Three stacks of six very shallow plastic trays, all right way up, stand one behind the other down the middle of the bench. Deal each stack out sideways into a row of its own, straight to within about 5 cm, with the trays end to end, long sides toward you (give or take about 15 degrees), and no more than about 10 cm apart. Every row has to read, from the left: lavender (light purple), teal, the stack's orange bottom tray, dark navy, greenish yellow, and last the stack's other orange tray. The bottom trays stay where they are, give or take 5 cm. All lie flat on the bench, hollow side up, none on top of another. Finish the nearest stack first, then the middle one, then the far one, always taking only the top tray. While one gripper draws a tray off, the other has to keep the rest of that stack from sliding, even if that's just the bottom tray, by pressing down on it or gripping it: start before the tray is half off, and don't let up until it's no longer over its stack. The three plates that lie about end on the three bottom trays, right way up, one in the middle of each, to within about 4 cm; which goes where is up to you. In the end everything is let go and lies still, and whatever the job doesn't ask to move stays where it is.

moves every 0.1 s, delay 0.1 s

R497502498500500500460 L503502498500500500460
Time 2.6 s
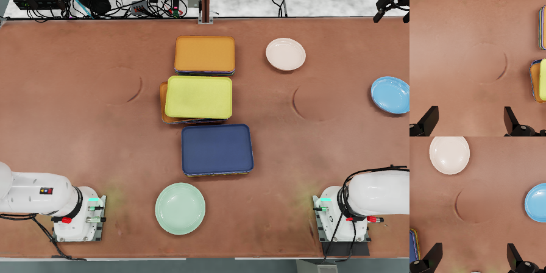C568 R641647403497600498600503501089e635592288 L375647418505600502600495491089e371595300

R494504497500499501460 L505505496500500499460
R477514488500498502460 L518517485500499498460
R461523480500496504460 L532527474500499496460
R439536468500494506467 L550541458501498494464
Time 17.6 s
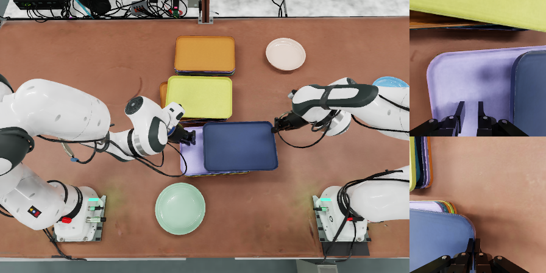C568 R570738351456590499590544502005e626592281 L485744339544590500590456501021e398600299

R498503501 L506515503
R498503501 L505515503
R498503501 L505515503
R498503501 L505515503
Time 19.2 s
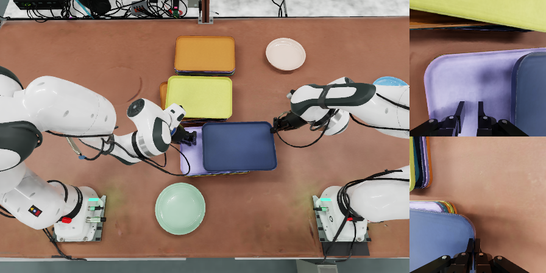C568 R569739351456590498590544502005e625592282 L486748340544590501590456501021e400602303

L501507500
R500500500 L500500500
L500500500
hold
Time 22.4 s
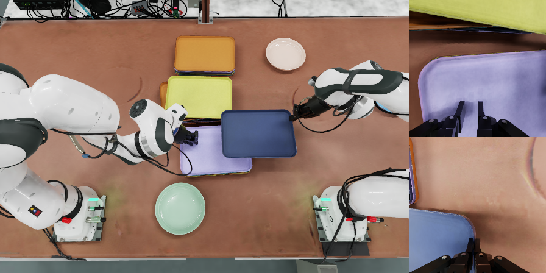C568 R595733364458591500591542499005e631591280 L487748340544590501590456502021e401603305

R582501479500497502495 L498505498
R575520464500497502495 L498505498
R568532455500497501495 L498505498
R549541459500497501495 L498505498
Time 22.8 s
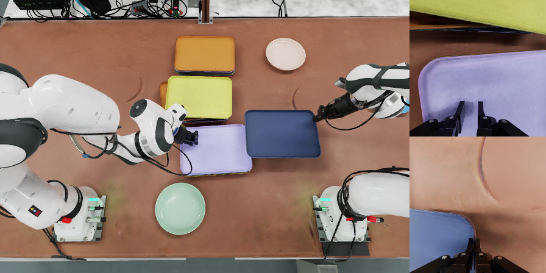C568 R616736360457590500590543499005e634591279 L487748340544590501590456502021e401603305

R534547468500497500495 L498505498
R519543482 L498505498
R509538491 L498505498
R505528497498497501495 L498503498
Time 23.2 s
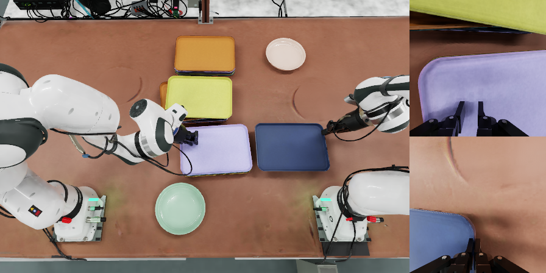C568 R626748351457590501590543500005e636592285 L487748340544590501590456502021e401603305

R502518502 L498502498
R501512506 L498491498
R501509507 L498480498
R500508506 L497469497
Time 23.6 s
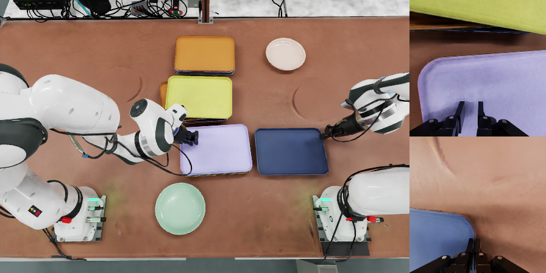C568 R627754350457590499590543499005e636593295 L488748341544590501590456502021e401602304

R500508504 L496458496
R500506504 L492459496
R501504503 L488464496
R501503504501499501514 L471476501501499499500
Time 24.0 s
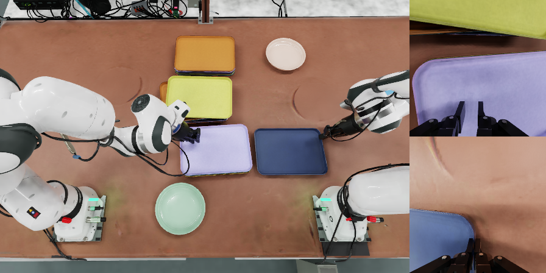C568 R627756350457590498590543499005e636594298 L489742341544590501590456502021e399600300

R501502504502499501512 L457487506501498500500
R500501504502498501512 L445494512500497500500
R501502503 L439496515500497499500
R501502502 L452493512
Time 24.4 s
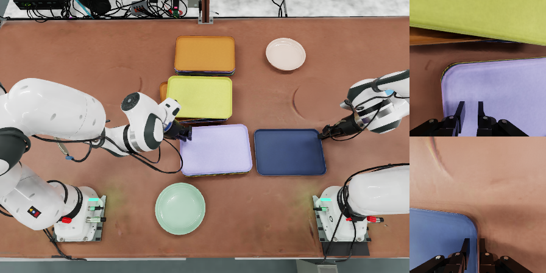C568 R627756350456590499590544500017e636594298 L476744345541591502591459505021e395599298

R501502501 L468490507
R505494501 L487490501501500497500
R508486500 L499493497501500497500
R511476500499500500505 L505498497501500497500
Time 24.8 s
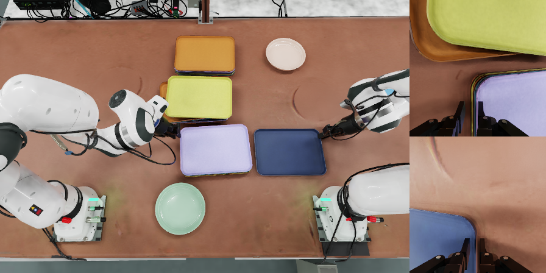C568 R628756351457590500590543502017e636594298 L469746348541591502591459507021e394598299

R511467499499501501505 L509504497501500497500
R498466500500501502505 L510505498
R486468500501502502500 L511506501
R459471500 L510502503
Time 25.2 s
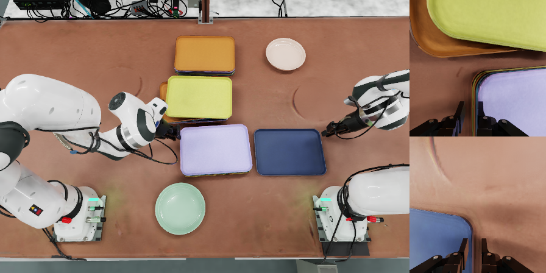C568 R630752353457590498590543502022e637593295 L469748346542591502590458507021e395599300

R437475497 L508500502
R414476493 L506500501
R403477490 L505498502
R403477486 L505496502
